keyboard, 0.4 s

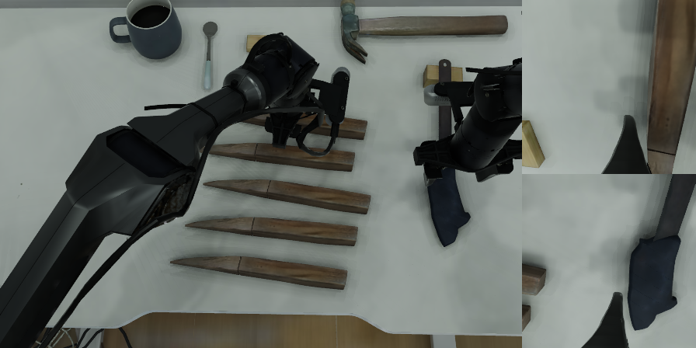R 257 760 338, -1 100 0, 100 1 6, 70. L 19 804 468, 2 97 24, -20 24 -95, 50. Camera 842, -3 91 41, 100 3 0

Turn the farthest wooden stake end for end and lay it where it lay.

R> x1 L> f6 w2 x1
